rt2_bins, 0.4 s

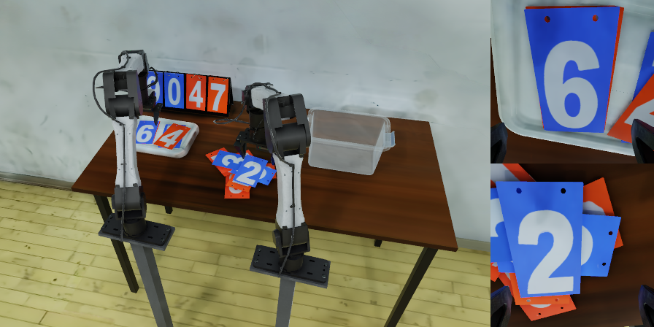R 315 -63 89, 1 -2 -100, -8 -100 1, 98. L 416 399 79, -6 7 -100, 22 -97 -8, 97. Camera -619 -273 943, 71 19 -68, 26 -97 0

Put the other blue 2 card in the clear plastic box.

0 130 136 121 127 131 127 0 128 128 126 128 128 128 3
